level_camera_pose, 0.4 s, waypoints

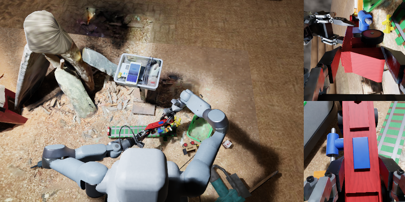R 74 1309 375, -60 63 -50, -44 26 86, 44. L -16 1283 306, 78 34 52, -18 93 -33, 57. Camera 1568, 0 92 40, 100 0 0
R519827344440563450456526586044 L496821326578534552482593467057

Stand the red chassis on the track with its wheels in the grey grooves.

R519827344440563450456526586000 L496821326578534552482593467016
